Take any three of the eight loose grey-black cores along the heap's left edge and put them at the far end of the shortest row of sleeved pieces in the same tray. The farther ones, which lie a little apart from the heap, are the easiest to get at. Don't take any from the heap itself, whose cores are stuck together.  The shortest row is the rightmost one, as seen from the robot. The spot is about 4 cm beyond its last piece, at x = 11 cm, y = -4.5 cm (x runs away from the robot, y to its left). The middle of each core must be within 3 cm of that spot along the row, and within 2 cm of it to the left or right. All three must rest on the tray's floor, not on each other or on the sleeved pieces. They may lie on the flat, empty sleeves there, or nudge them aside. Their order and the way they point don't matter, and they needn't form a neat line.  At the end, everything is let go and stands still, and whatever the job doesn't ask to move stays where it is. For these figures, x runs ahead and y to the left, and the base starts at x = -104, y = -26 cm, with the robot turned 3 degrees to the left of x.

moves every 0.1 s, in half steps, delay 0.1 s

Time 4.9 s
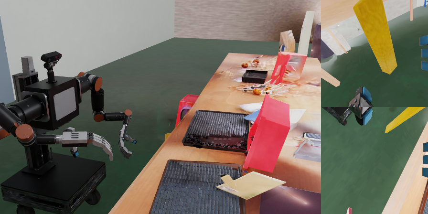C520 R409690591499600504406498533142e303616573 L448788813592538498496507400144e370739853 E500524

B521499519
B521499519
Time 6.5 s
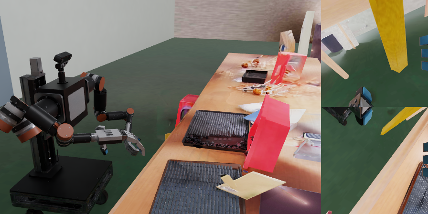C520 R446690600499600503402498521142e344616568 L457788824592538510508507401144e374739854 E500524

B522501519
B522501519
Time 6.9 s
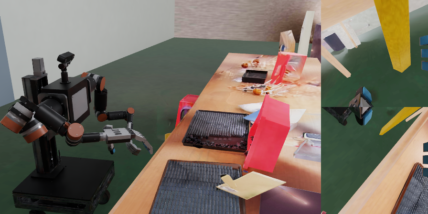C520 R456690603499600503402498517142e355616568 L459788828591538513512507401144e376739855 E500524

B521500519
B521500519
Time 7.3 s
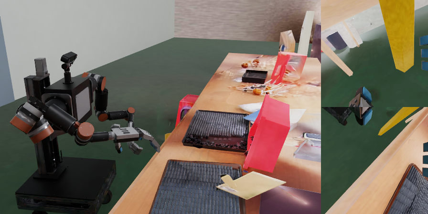C520 R465690606499600503401498514142e365616568 L461788831591538516515507401144e377739855 E500524

B521500519
B521500519
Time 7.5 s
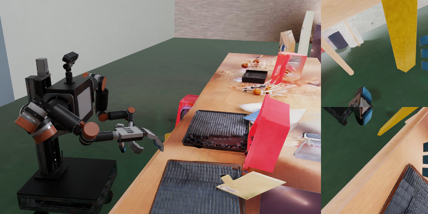C520 R469690607498600503401498513142e370616568 L462788832591538518516507402144e377739855 E500524

B521500519
B522500519
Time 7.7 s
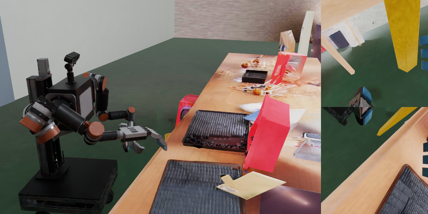C520 R474690609498600503401498511142e375616568 L463788834590538519518507402144e378739856 E500524

B522500519
B522500519
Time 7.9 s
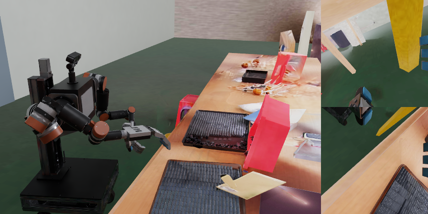C520 R478690611498600503400498510142e380616568 L464788836590538520519507402144e379739856 E500524

B521500519
B521500519
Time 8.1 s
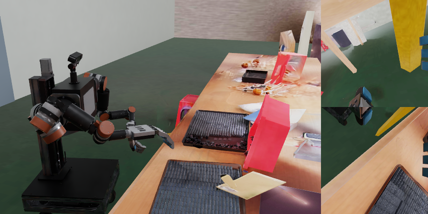C520 R483690613498600503400498508142e386616569 L465788837590538522521507402144e379739856 E500524

B521500519
B521500519
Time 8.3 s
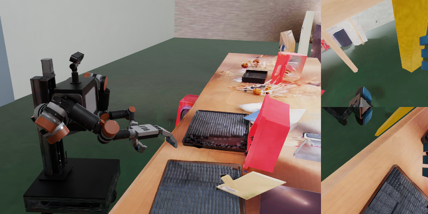C520 R487690615498600503400498506142e391616569 L465788839589538523522507403144e380739857 E500524

B521500519
B521500519
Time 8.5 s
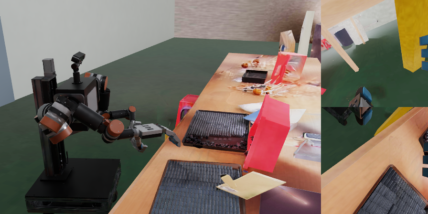C520 R491690617498600503400498505142e396616570 L466788841589538525524507403144e380739857 E500524

B521500519
B522500519
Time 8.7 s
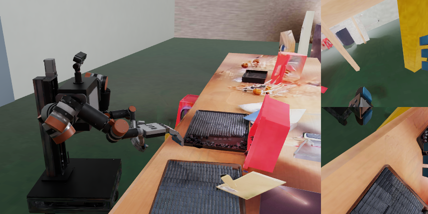C520 R496690619498600503400498503142e401616570 L467788842589538526526507404144e381739857 E500524

B522500519
B522500519
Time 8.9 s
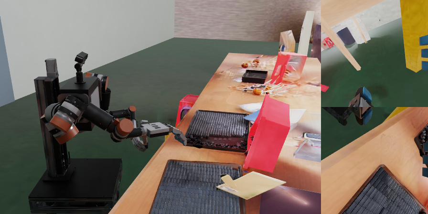C520 R500690621498600503400498502142e406616571 L468788844588538528527507404144e381739858 E500524

B522500519
B521500519
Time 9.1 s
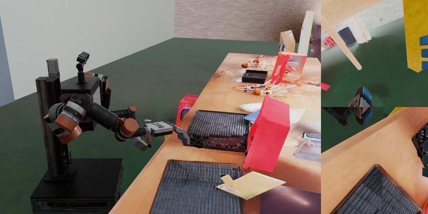C520 R505690624498600503400498500142e411616572 L469788846588538529529507404144e382739858 E500524

B521500519
B521500519
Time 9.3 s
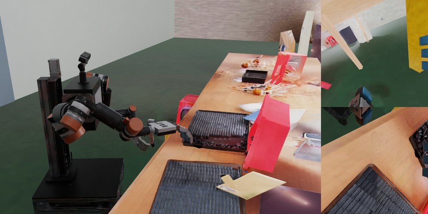C520 R509690626498600503400498498142e416616573 L469788848587538530530507405144e382739858 E500524

B521500519
B521500519
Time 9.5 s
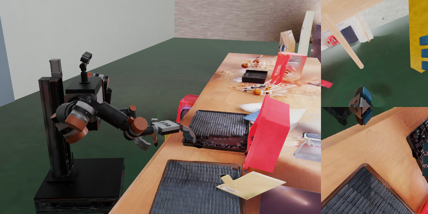C520 R513690628498600503400498497142e421616574 L470788849587538532532507405144e383739859 E500524

B521500519
B521500519
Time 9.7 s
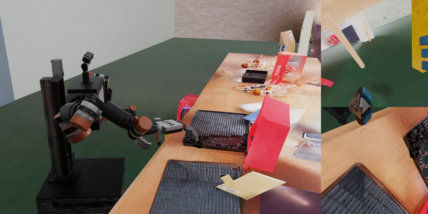C520 R517690631498600503400498495142e426616575 L471788851586538533533507406144e383739859 E500524

B521500519
B522500519
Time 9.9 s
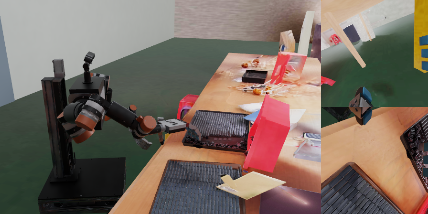C520 R521690634498600503400498494142e431616576 L471788853586538535535507406144e384739860 E500524

B522500519
B522499519
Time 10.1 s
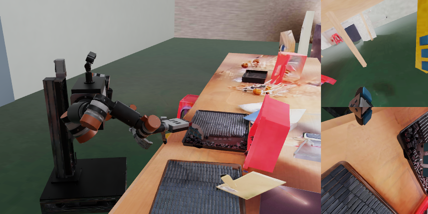C520 R525690636498600503400498492142e436616577 L472788855585538536536507407144e384739860 E500524

B521499519
B521499519
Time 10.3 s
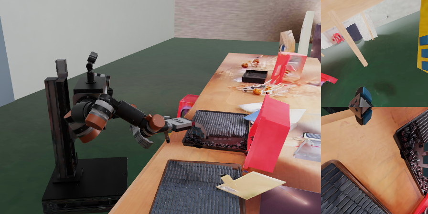C520 R529690639498600503400498490142e441616578 L472788857585538537538507408144e385739860 E500524

B521500519
B521500519
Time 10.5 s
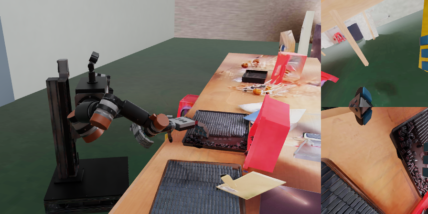C520 R533690641498600503401498489142e446616580 L473788858584538539539507408144e385739861 E500524

B521500519
B522500519
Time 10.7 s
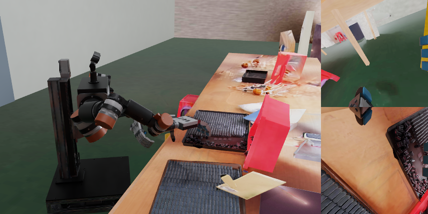C520 R537690644498600503401498487142e451616581 L473788860583538540541507409144e386739861 E500524

B522499520
B522499519
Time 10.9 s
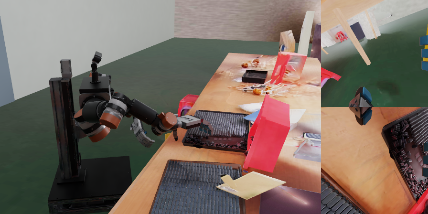C520 R541690647498600503401498486142e456616583 L474788862583538541542507410144e386739862 E500524

B521499519
B521500519
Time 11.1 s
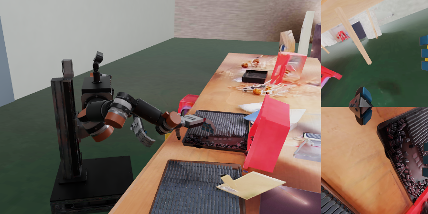C520 R545690650498600503401498484142e461616584 L474788864582538543543507410144e387739862 E500524

B521500519
B521500519
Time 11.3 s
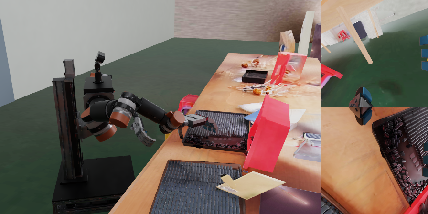C520 R549690653498600503402498483142e466616586 L475788866581538544545507411144e387739862 E500524

B521499519
B521499519
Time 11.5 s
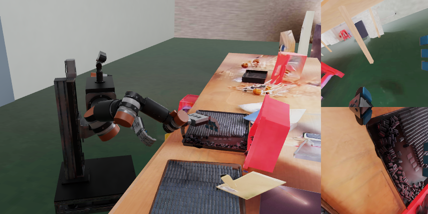C520 R553690656498600503402498481142e471616588 L475788868581538545546507412144e388739863 E500524

B521499519
B522499519
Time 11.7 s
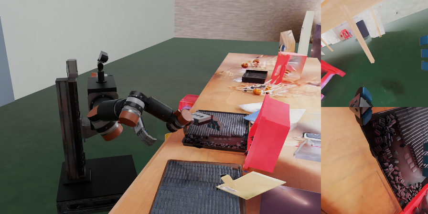C520 R556690659497600503402498479142e476616589 L475788869580538546548507412144e388739863 E500524

B522500519
B522500519
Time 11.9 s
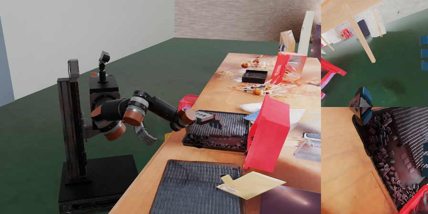C520 R560690662497600503403498478142e480616591 L476788871579538548549507413144e388739864 E500524

B521500519
B521499519
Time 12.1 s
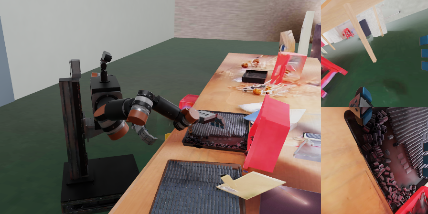C520 R564690666497600503403498476142e485616593 L476788873578538549551507414144e389739864 E500524

B521499519
B521499519
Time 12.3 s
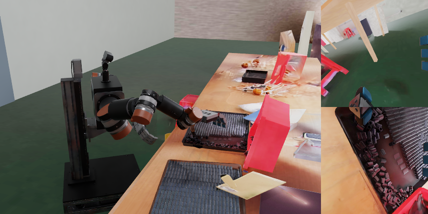C520 R567690669497600503403498475142e490616595 L476788875578538550552507415144e389739865 E500524

B521499519
B516499515
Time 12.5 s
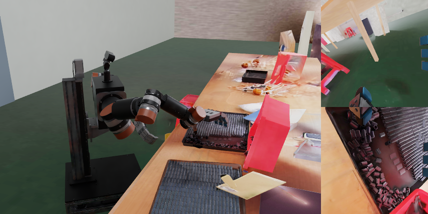C520 R571690672497600502404498473142e495616597 L476788877577538551553507416144e390739865 E500524

B511499510
B507500506
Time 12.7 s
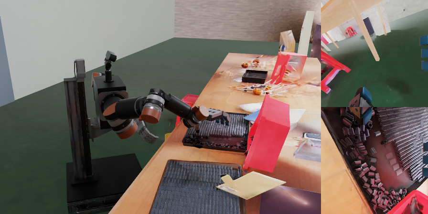C520 R573690675497600502404498472142e498616599 L476788878576538552554507416144e390739865 E500524

hold
hold
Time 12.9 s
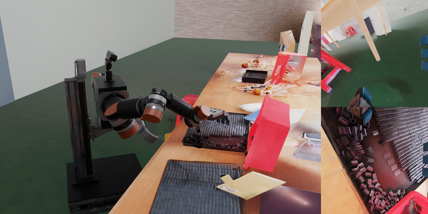C520 R574690676497600502404498471142e499616600 L476788879576538553555507417144e390739866 E500524

hold
hold
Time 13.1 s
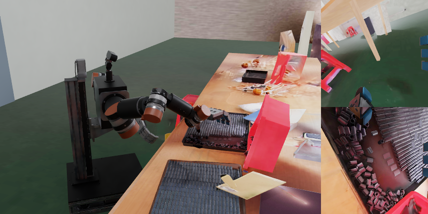C520 R574690676497600502404498471142e499616600 L476788879576538553555507417144e390739866 E500524

E335527
E335527
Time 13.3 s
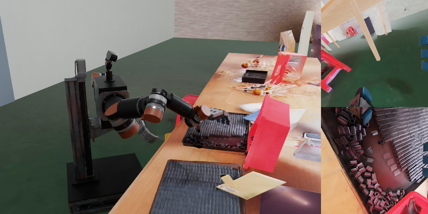C520 R574690676497600502404498471142e499616600 L476788879576538553555507417144e390739866 E488527

E380511
E450502
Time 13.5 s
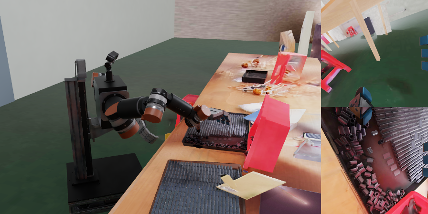C520 R574690676497600502404498471142e499616600 L476788879576538553555507417144e390739866 E472530

E491501
hold
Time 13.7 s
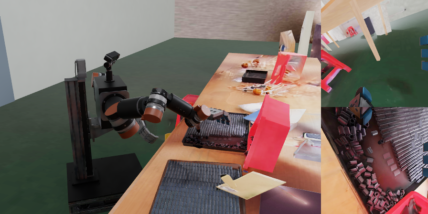C520 R574690676497600502404498471142e499616600 L476788879576538553555507417144e390739866 E467530

hold
R509506493499496498468
R515512486501492496468
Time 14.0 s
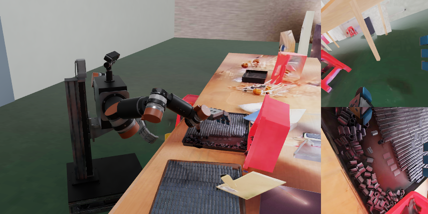C520 R575691676498600503405499470105e500616600 L476788879576538553555507417144e390739866 E467530

R512514484501492496506
R511510487501494498500
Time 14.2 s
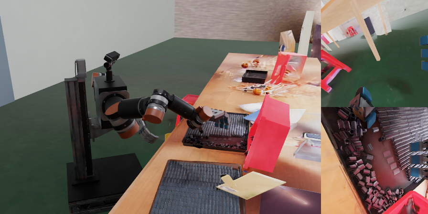C520 R576692674500600503406501467106e502618600 L476788879576538553555507417144e390739866 E467530

R509510489501494498469
R510512491501494498469
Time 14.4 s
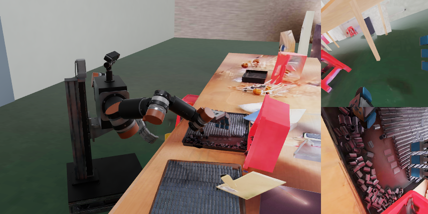C520 R577693673501600504407502465073e503619601 L476788879576538553555507417144e390739866 E467530

R510510491501494498506
R508510492499494498500
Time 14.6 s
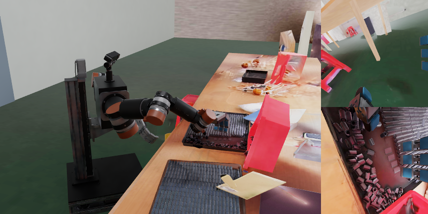C520 R578694672502600504407503462074e505620601 L476788879576538553555507417144e390739866 E467530

R508508492499494498500
R505504495
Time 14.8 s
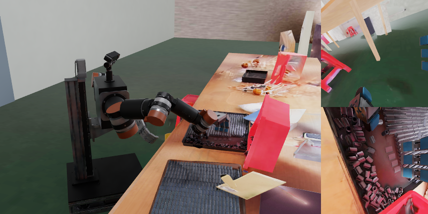C520 R579695671502600504408504460074e506621602 L476788879576538553555507417144e390739866 E467530

R503506497501498498469
R505508496501496498469
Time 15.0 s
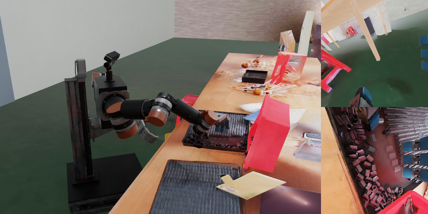C520 R580695671503600505409505459040e507622602 L476788879576538553555507417144e390739866 E467530

R505508495500496500506
R503506495499496498500
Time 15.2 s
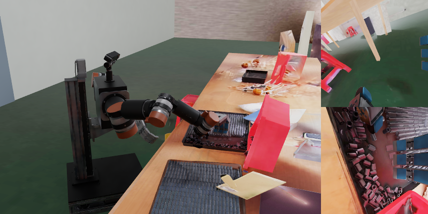C520 R580696670503600505409505458042e508623602 L476788879576538553555507417144e390739866 E467530

R503506497501496498500
R503506497
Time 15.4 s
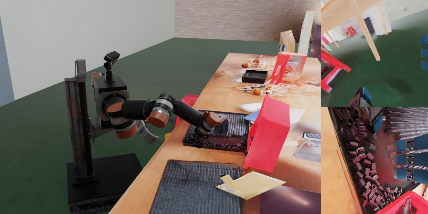C520 R580696670504600506410506456042e508624603 L476788879576538553555507417144e390739866 E467530

R503506495499496498500
R503504497
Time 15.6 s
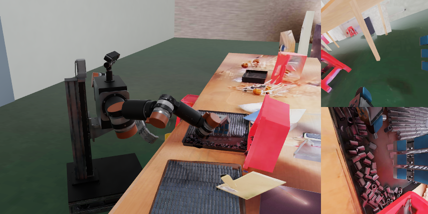C520 R581697669505600506411507455042e509625603 L476788879576538553555507417144e390739866 E467530

R502506499502498499481
R502506499502496499481
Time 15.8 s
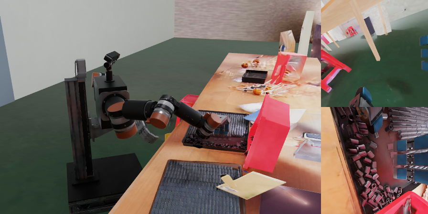C520 R581697669505600506411507454022e510626603 L476788879576538553555507417144e390739866 E467530

R501506498499496498505
R502504499
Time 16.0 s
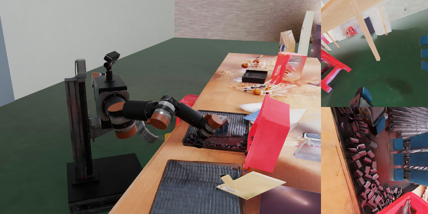C520 R581698669506600506412508453022e511627603 L476788879576538553555507417144e390739866 E467530

R502504499502498499500
R500504500
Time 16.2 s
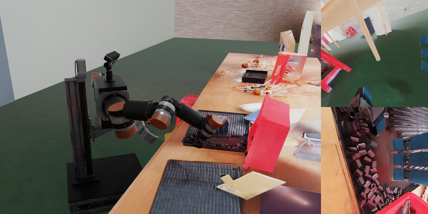C520 R581698669506600507413508452022e511627604 L476788879576538553555507417144e390739866 E467530

R499506498499496498500
R501504498
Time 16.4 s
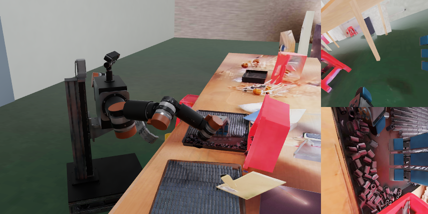C520 R581699668507600507413509451022e512628604 L476788879576538553555507417144e390739866 E467530

R502506499500498500500
R502504499502496499500
